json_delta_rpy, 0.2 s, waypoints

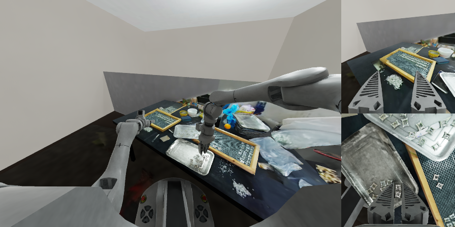R 255 -205 31, 0 1 -100, 39 -92 0, 25. L 511 231 139, 90 0 -44, 0 -100 0, 119. Base. Camera -242 23 595, 89 0 -45, 0 -100 0

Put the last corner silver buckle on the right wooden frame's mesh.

{"right": {"position": {"x": 1.3, "y": -1.6, "z": -4.2}}, "left": {"position": {"x": 0.1, "y": 0.0, "z": -0.1}}, "base": {"forward": -0.2, "left": 0.0, "turn_left": 0.0}}
